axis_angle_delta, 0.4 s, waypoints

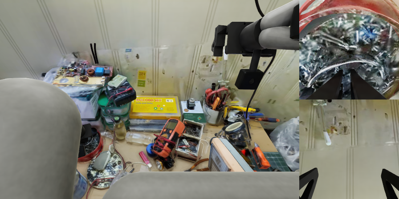R 448 -156 491, 79 -1 -62, 2 100 1, 89. L 417 377 36, 11 2 -99, -31 95 -2, 9. Base. Camera 64 62 681, 70 1 -72, 0 -100 -1

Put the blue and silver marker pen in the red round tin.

right gripper: 8.9
left position: -0.7 -0.7 -1.6; rotation: -0.33 0.62 0.71 0.5; gripper: 2.2
base: 0.0 0.0 -0.1
